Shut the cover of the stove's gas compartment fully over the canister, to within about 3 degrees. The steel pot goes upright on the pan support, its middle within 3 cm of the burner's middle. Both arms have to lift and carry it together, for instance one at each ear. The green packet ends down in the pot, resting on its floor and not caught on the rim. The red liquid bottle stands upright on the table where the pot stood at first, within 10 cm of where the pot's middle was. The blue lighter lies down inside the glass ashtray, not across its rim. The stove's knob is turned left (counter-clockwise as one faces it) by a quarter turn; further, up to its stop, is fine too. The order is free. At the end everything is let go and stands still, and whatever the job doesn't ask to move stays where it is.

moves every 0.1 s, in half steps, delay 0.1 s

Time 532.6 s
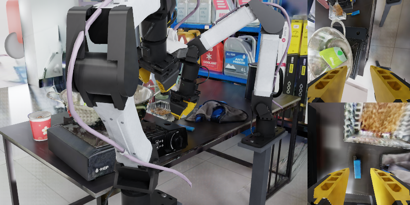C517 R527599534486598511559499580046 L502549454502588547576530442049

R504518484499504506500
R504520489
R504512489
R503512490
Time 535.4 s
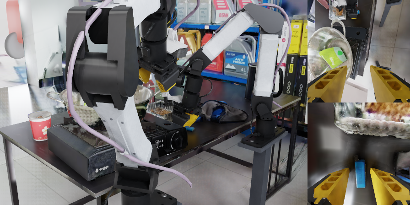C517 R528608531483598512561501579046 L502549454502588547576530442049

R500502500500500500460
R500502500500500500476
R501502498500500500482
R501502498500500500482
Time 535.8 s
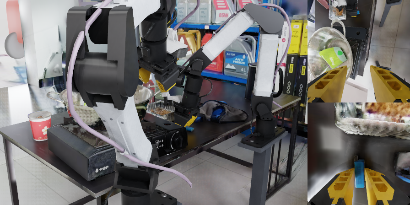C517 R528608531483598512561501579019 L502549454502588547576530442049

R503502499500500500482
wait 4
R502476501
R501450503
R495424504
R472400512503500511490
R456390525504500516490
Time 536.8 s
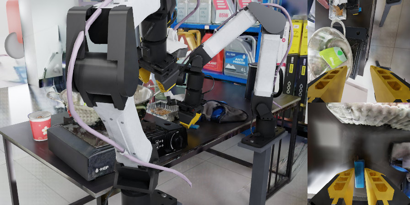C517 R532604530491599510561498579019 L502549454502588547576530442049

R453394533504500516490
R450418552504498514490
R445440568502498513490
R445462577502496508490
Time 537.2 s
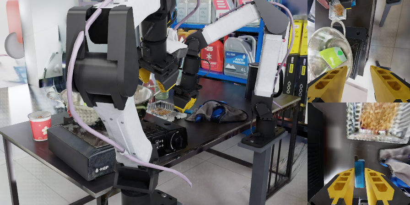C517 R526591535486598511562500578019 L502549454502588547576530442049

R450478575501494505490
R450480575501494505490
R448478576501494505490
R444476578501494505490
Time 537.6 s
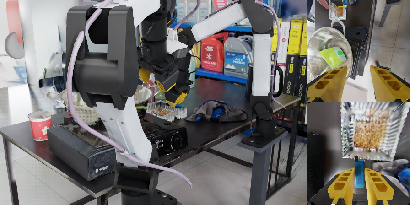C517 R519591546487598511563500578019 L502549454502588547576530442049

R447478578501494505490
R449488577501494505490
R453498575501494505490
R466518556501494505490
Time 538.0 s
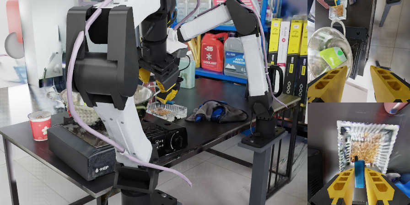C517 R512591557486598511563500578020 L502549454502588547576530442049

R476526539503494506490
R481526526501494505490
R493516517
R503522511
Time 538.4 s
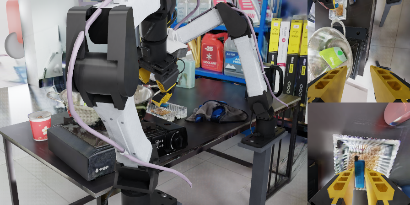C517 R507596563484598512561500579020 L502549454502588547576530442049

R503522511
R503522511
R504522509
R504518509
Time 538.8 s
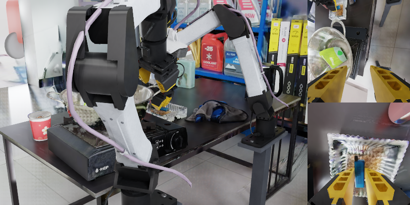C517 R507599563484598512561501579020 L502549454502588547576530442049

R504516509
R504516509
R503516511
R501510510
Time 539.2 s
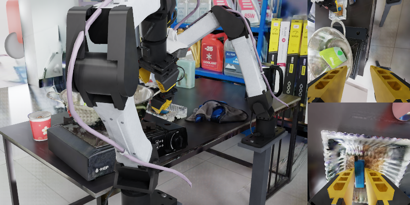C517 R507603563484598512561501579020 L502549454502588547576530442049

R501504510
R501500510
R501500510
R501500510
R502500508
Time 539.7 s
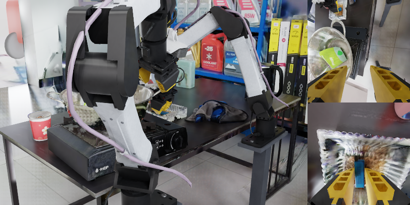C517 R508604563484598511561501579020 L502549454502588547576530442049

R501500505
hold
hold
hold
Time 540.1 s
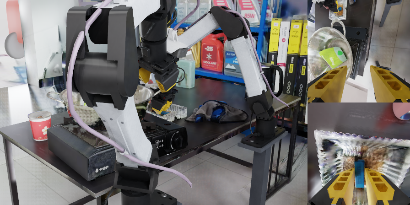C517 R508604564484598511560501580020 L502549454502588547576530442049

hold
R499498502502502501517 L513506501497514510500
R499498502502502501517 L530512501495528518500
R499474502500502500515 L538520501491538527500
R499448502 L537524503493542533500
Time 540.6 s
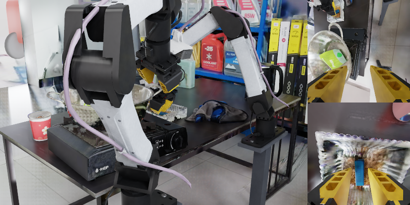C517 R507604564483598511560501580035 L504550454502588547572531438049

R491418508 L532524504495540536475
R476394518507502508500 L527526506495540536475
R474386525510500515500 L523530508495538541487
R480384528512500519500 L521534507496538544500
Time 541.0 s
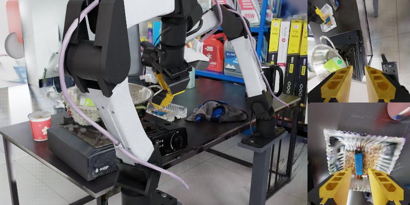C517 R509597563489599508560500580036 L511554454497590543548539421025

R486384540517498526540 L520536509497536546500
R490384550523496532540 L516540509497536546500
R497392563528492539538 L510544510497534549500
R498400568531490543519 L508548509499532550500
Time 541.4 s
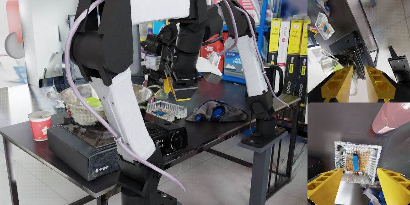C517 R507585570479597515561501580080 L516557456487589543523545414025

R512416564530488540509 L506552510498532552500
R518432557528486536500 L503554511499530555500
R515440555528484536500 L500554512501528556500
R511442554528482536500 L499552511501528556500
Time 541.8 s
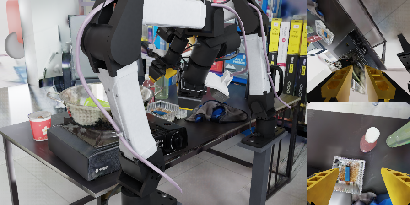C517 R508574584457585530559501581094 L519564458474585546498547412025

R490468545521484528500 L496552511502528557500
R474494534514486520500 L495550513502528557500
R475504511506488510500 L495550513502528557500
R488516498499492502500 L495548513504528558500
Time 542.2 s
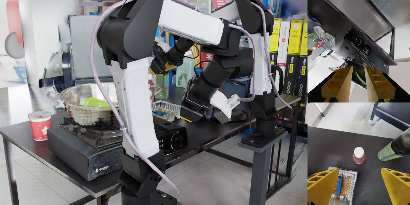C517 R507569594443573538555499584094 L521570460462577550477545414025

R497512494 L496548511504528558500
R499502495 L494546510504528558500
L494546510504528558500
L496544511503528559500
